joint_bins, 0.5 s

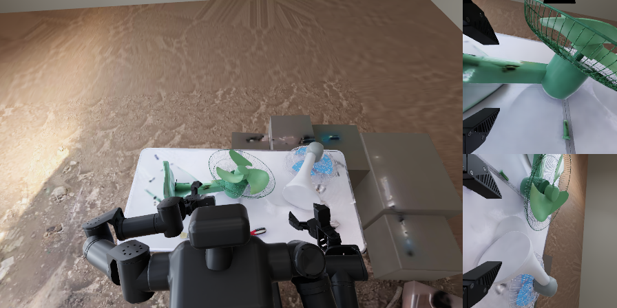R joints 67 -8 -47 -158 -33 35 27, 267 -348 214, 79 21 -58, 25 -97 -1, 108. L joints -49 50 -81 -141 4 80 -8, 416 82 118, 64 -22 -74, -76 -7 -64, 108. Camera -150 -30 1304, 55 -3 -83, -9 -100 -2

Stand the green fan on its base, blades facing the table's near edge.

128 128 128 128 128 128 128 255 112 124 108 136 119 126 125 255
